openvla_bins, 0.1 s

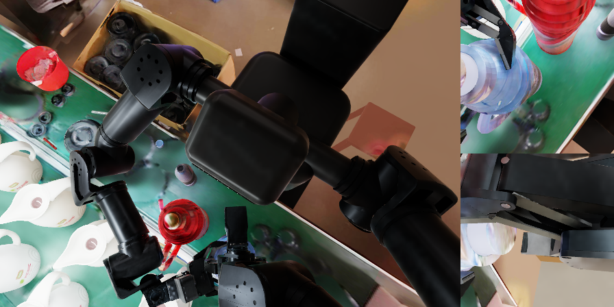R 12 284 699, 90 -23 37, 34 91 -25, 86. L 11 273 662, -2 27 96, 100 -2 3, 100. Camera 1076, 0 -27 -96

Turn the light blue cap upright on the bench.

127 128 128 128 128 129 207 128 128 128 128 128 128 239
